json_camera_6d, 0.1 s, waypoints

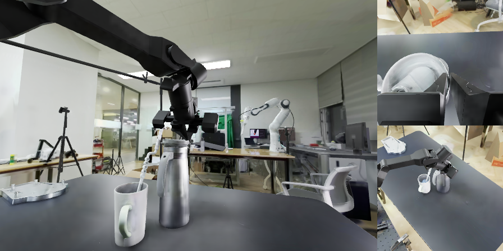R -2 41 452, 12 75 65, 96 7 -27, 3. Camera 263, 1 -100 8
{"arm": {"position": [-0.002, 0.041, 0.452], "rotation": [0.244, -0.658, 0.712, 0.962, 0.070, -0.265], "gripper": 0.003}}

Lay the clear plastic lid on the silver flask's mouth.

{"arm": {"position": [-0.001, 0.041, 0.452], "rotation": [0.240, -0.655, 0.716, 0.964, 0.074, -0.256], "gripper": 0.024}}
